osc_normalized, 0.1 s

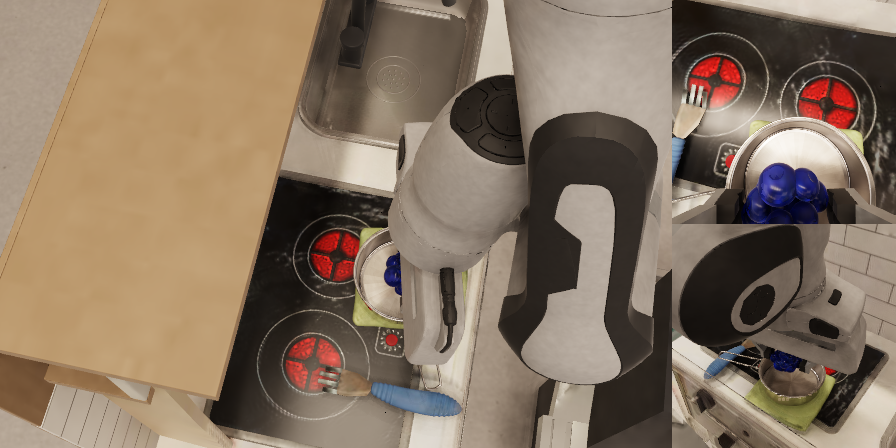R 319 -7 59, 14 6 -99, 22 -97 -3, 47. Camera 332 261 808, 8 -37 -92, -98 -21 0

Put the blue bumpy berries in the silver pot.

[0.001, 0.001, -0.005, -0.006, 0.005, -0.001, -0.08]
